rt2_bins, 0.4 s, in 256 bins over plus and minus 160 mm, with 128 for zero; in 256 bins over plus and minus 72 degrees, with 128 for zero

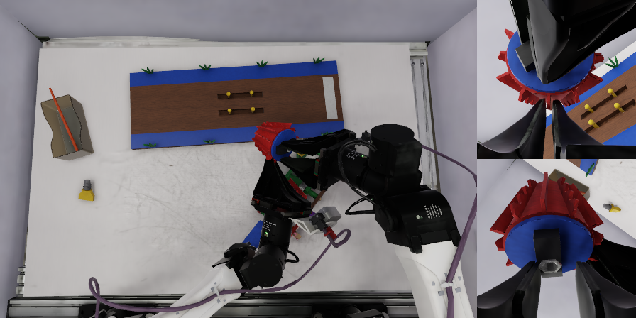R 398 -111 273, 45 60 -66, -80 -5 -59, 29. L 378 -82 245, 97 -16 18, 0 -73 -68, 3. Camera 310 -6 841, 13 -1 -99, 0 -100 1

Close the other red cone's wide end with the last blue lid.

0 97 96 141 114 103 151 166 130 139 132 132 136 114 255
